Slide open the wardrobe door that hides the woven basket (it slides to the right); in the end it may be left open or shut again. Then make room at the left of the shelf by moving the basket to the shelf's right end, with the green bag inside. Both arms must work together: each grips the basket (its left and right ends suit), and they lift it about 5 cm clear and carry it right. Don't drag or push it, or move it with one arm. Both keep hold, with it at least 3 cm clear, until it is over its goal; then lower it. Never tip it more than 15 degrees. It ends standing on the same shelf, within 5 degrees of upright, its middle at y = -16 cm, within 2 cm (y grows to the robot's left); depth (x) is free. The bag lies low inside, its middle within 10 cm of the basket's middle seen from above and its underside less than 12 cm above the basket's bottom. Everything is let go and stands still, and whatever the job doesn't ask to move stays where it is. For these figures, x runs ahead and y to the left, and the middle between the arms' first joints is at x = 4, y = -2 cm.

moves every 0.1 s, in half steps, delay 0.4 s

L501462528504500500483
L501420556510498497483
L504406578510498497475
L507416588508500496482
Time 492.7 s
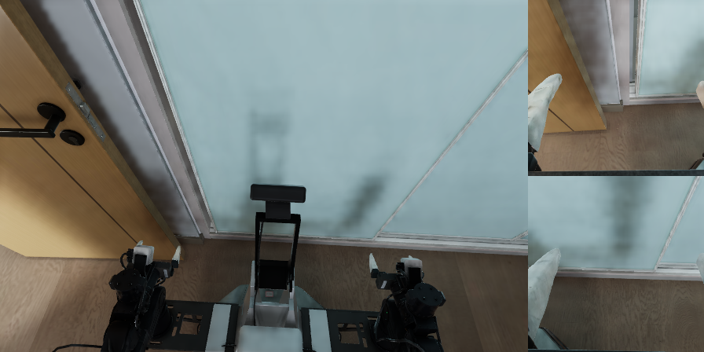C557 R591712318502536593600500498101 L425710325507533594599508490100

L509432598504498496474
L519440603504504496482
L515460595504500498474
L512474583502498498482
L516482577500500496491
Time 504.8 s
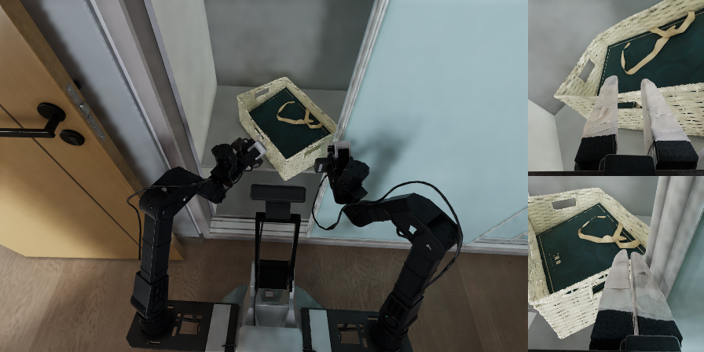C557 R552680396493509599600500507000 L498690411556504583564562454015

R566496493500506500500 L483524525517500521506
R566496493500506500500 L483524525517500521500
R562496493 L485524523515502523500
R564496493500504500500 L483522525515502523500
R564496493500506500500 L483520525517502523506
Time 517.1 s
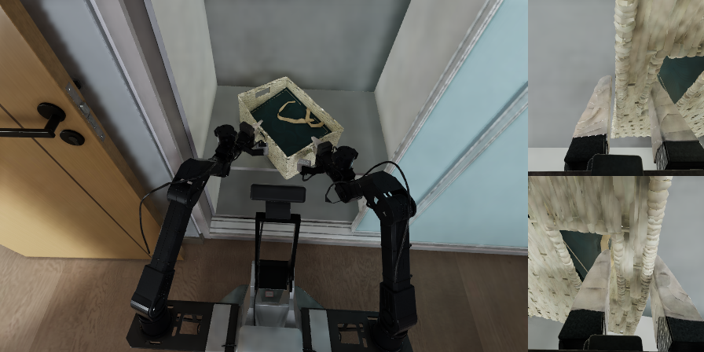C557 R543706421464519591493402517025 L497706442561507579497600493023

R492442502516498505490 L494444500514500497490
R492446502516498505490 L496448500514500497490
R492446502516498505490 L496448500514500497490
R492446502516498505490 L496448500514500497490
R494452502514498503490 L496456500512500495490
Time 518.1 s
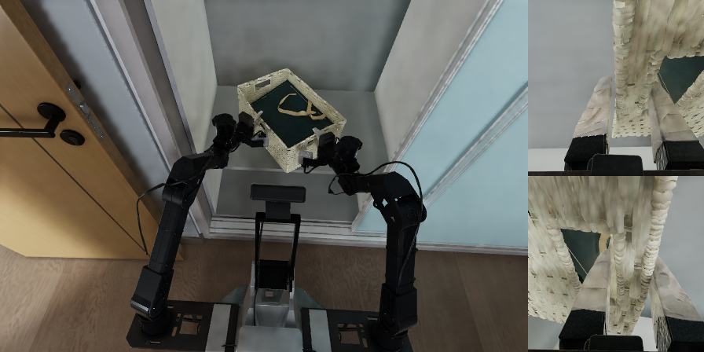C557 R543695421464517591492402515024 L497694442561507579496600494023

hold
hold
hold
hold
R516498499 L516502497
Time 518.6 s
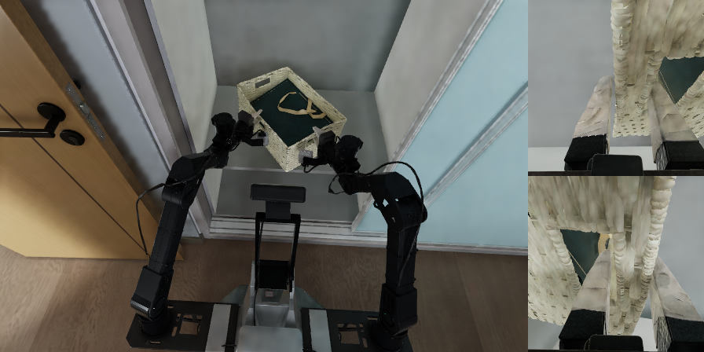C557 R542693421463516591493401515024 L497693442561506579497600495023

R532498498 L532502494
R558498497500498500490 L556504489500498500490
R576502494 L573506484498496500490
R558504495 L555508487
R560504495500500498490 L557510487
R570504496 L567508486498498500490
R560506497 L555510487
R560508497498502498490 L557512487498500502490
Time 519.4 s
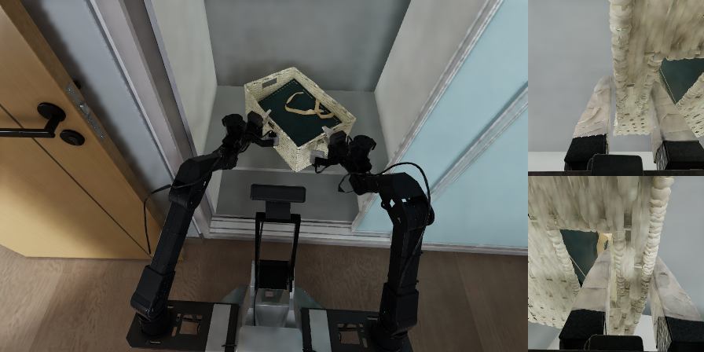C557 R551693420460515590494401514024 L506692440558505581497600495023

R570508496498498498490 L567510484498498502490
R560508497 L555510485
R546512496496504496490 L543516488
R542514498 L542516490
R540530498 L538530490498500504490
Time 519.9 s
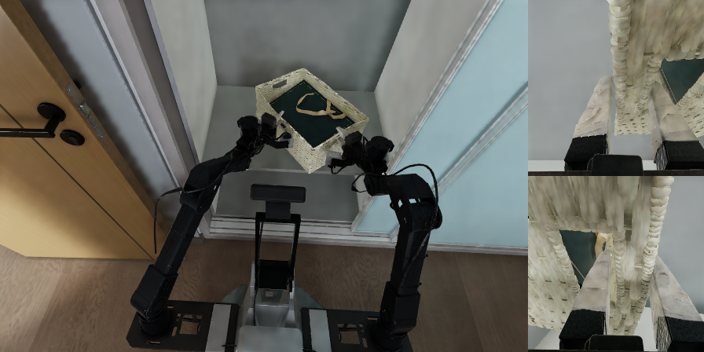C557 R562692419457514589495401513024 L516692439557505582498600495023

R530546498496502498490 L528548491
R518566501 L516566493
R514576501492504498490 L510570495
R512576501492504498490 L508568498
R510554499492504498490 L508548496
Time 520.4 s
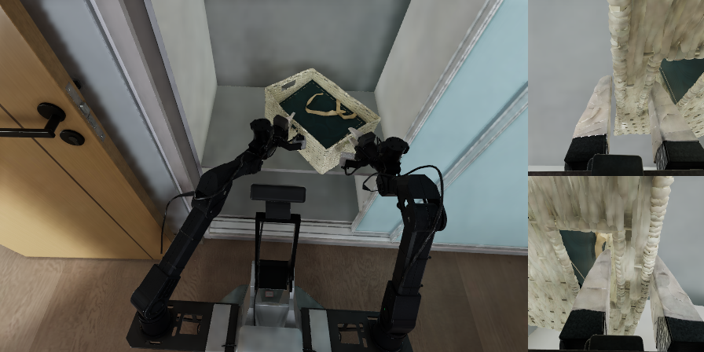C557 R572692419455513589494401511024 L526692437555503583499600497023

R510546499494504498490 L508542496
R508540500496504498490 L508538496
R508540500496504498490 L506538496
R508540500494504498490 L506536496
R508536500494504498490 L506532496
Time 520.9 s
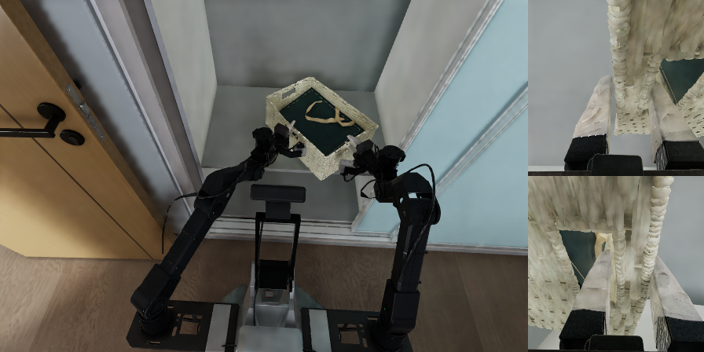C557 R573702419455513588494401512024 L527702437555504584499600496023

R508534500494504498490 L506532496
R508536500494504498490 L506534496
R508540500494504498490 L506534496
R508536500492504498490 L506530496
R508532498492504498490 L506528496
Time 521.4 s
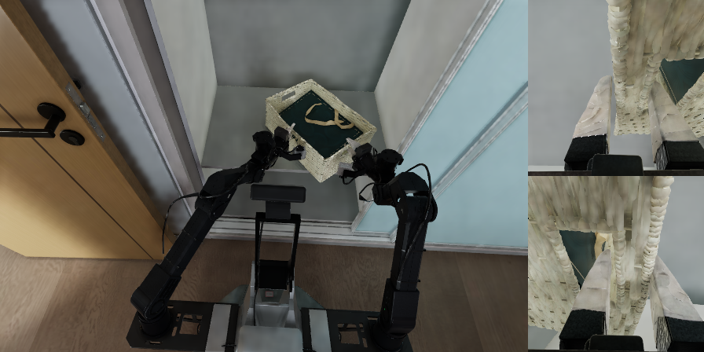C557 R573705419455512588494401511024 L527705437555504584499600497023

R510530497492504498490 L506526494494502502490
R510530497492504498490 L506526494494502502490
R508530498490504499490 L506526496494502502490
R510530499490504499490 L506524496494502502490
R508528498492504498490 L506522496
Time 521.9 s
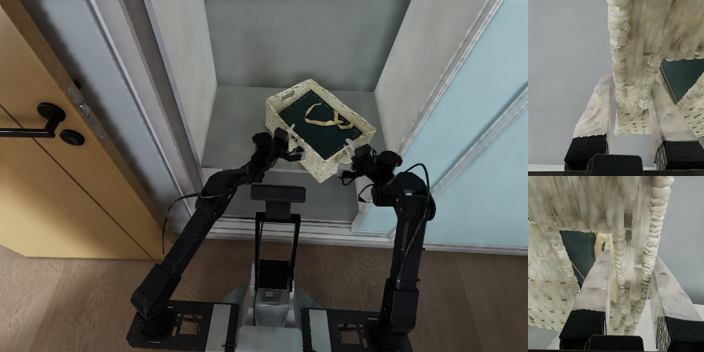C557 R573706419455511589494401509024 L527706437554502584499600498023

R508526498492504498490 L506522496
R506526498492502498490 L504520496
R504522498492502498490 L504518498
R504518498494502500490 L502516498
R502516498 L502516498
R502512500 L502514498
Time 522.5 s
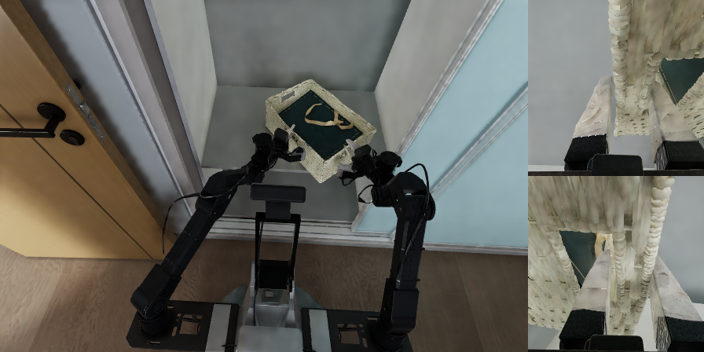C557 R573707419456511589493401509024 L527707437555502584499600498023

R500510500 L500512498
R500510500 L500512500
R500510500 L500510500
R498508500 L500510500
R498508498 L498508500
R498508498 L498508502
R498506500 L498508502
R498506500 L498506502
R498506500 L498506502
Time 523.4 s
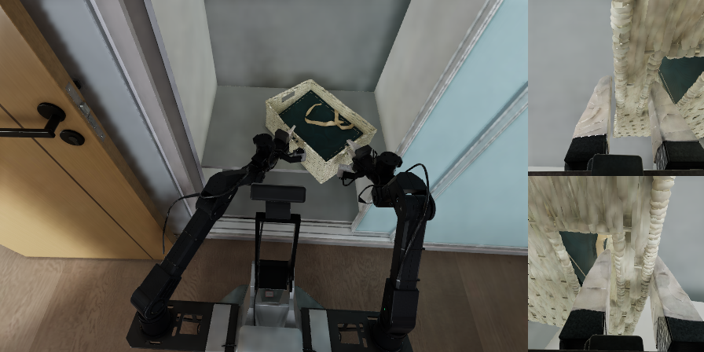C557 R574708419457512589493401510024 L527707436555503583499600498023

R496506498 L498506502
R496506498 L498506502
R496504500 L498504502
R496502500 L498504502
R496504498 L498504500
R498504498
hold
R498500500498498500514 L498502500500500500515
R498500500498498500514 L498502500500500500515
R498494500504498498511 L496498502500500500512
R506484502508500496500 L496486504
R508486502506502496500 L496484504
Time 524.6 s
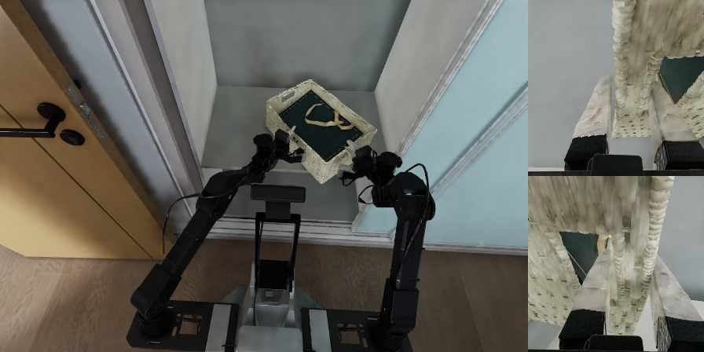C557 R574709419457514589494401512025 L528708436556503583498600497024

R506490502 L496484504
R504492502 L496486504
R513488479 L483484483
R522486459 L470482464
R531482442 L457476448
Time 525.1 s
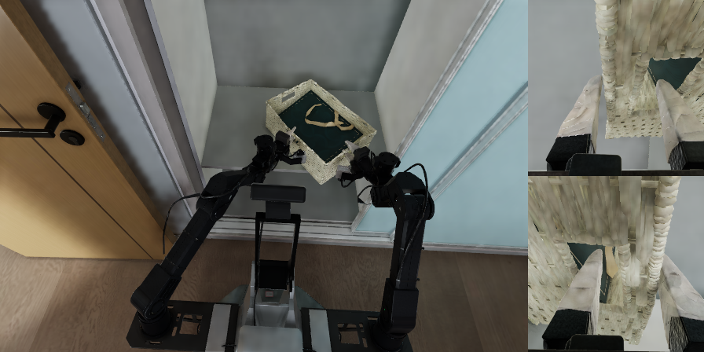C557 R573711419456516588494401514037 L528710436556506583497600495038

R533476436 L455470442
R531472440 L455454444506498498500
R520478461 L466436468510496493500
R522456453 L460396464512496491500
R531432434 L449376449512496491500
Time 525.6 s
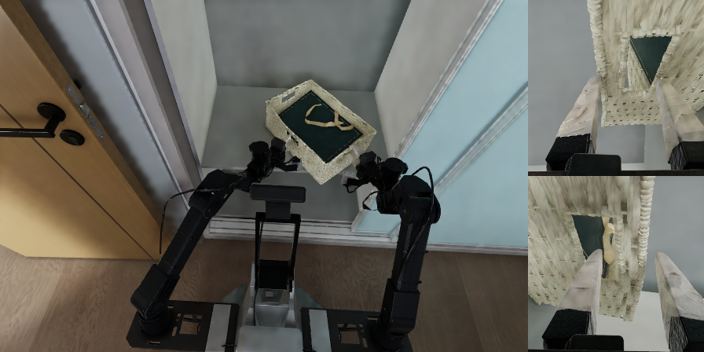C557 R577709412456515589493401513037 L524712429557507582496600494038

R526438453 L462390464512496491500
R509462482506502500500 L480412491514496491500
R498492496 L488444507512496493500
R498504498 L492464506510496493500
R498504498 L492466506508496494500
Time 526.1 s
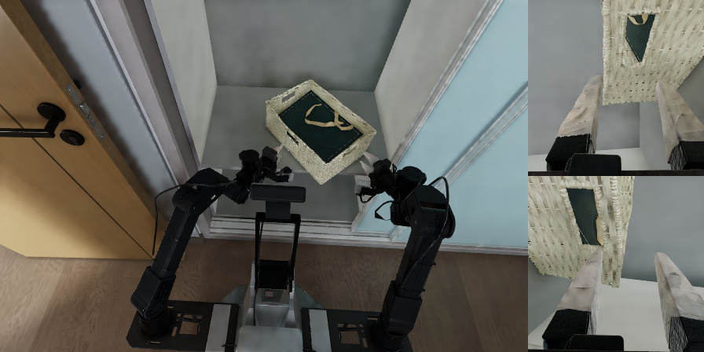C557 R584699398456515589493401513037 L516708415557512581494599490038

R498504498 L492466506508496496500
L494472504506496496500
L496478502506498496500
L498486502
L500494500
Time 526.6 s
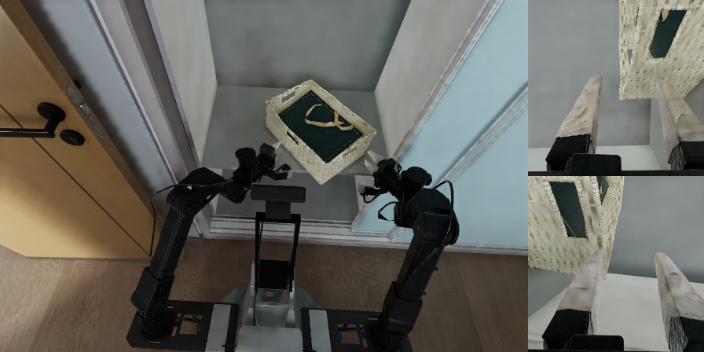C557 R585696397457514589493401512037 L514702414557508582496600493038

hold
hold
hold
hold
hold
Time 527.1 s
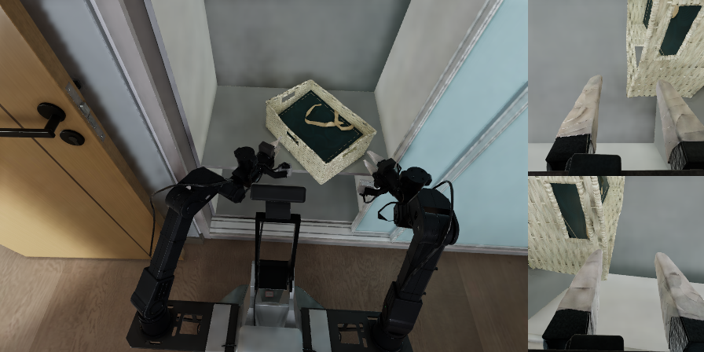C557 R584697397457514589493401512037 L514700415556506583497600495038

hold
hold
hold
hold
hold
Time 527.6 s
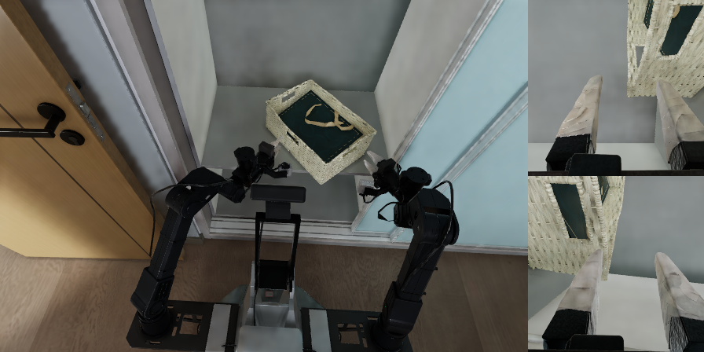C557 R584697397457514589493401512037 L514700415556505583498600495038

hold
hold
hold
hold
hold
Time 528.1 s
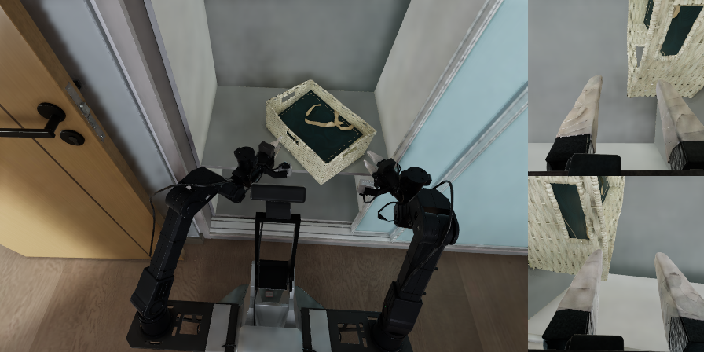C557 R584697397457514589493401512037 L514699415556505583498600495038

done
